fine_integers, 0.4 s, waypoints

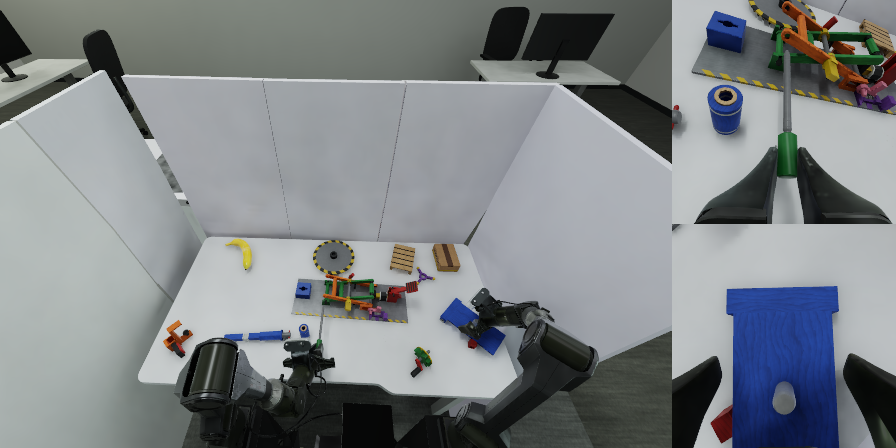R 323 -414 50, 31 32 -89, 72 -70 0, 99. L 192 92 77, 76 -20 -61, -2 -96 29, 15. Camera -95 19 944, 68 4 -73, 5 -100 0
32291,-41362,4987,-26649,-11244,-6325,9895,19212,9228,7668,25971,1475,12116,1530

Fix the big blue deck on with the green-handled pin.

32723,-40950,3901,-26629,-11288,-6342,9948,19176,9213,7666,25983,1428,12121,0
